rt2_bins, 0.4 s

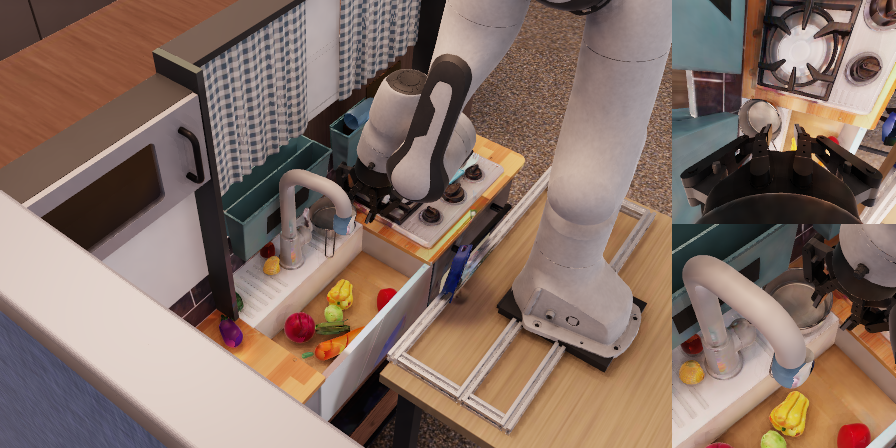R 375 78 54, 22 5 -97, -95 -19 -23, 36. Camera -222 920 1082, 43 -55 -72, -79 -62 1

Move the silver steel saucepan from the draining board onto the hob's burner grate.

0 134 130 107 127 135 128 148
